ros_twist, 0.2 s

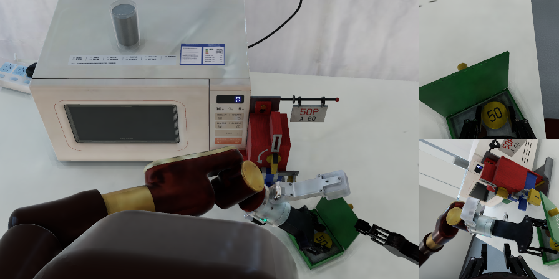R 397 -259 174, 54 83 -12, 31 -33 -89, 26. L 450 -215 26, 5 -69 -72, -100 -7 0, 41. Camera -46 -22 939, 63 5 -78, 8 -100 0

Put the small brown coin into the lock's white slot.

right_twist: {linear: {x: 0.000, y: 0.000, z: 0.000}, angular: {x: 0.00, y: 0.00, z: 0.00}}
right_gripper: {position: 0.026}
left_twist: {linear: {x: -0.002, y: -0.001, z: -0.012}, angular: {x: 0.00, y: 0.00, z: 0.00}}
left_gripper: {position: 0.034}
